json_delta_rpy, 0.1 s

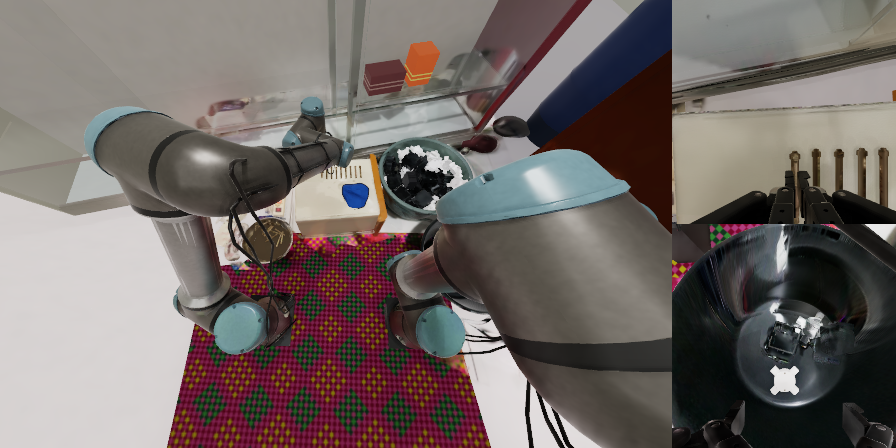R 227 -571 94, -1 0 -100, 100 -8 -1, 87. L 638 91 23, -2 -2 -100, 4 -100 2, 7. Camera 67 9 747, 38 1 -93, 2 -100 -1

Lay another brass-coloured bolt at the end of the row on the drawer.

{"left": {"position": {"x": -0.3, "y": 0.1, "z": -1.2}, "grip": 0.00}}
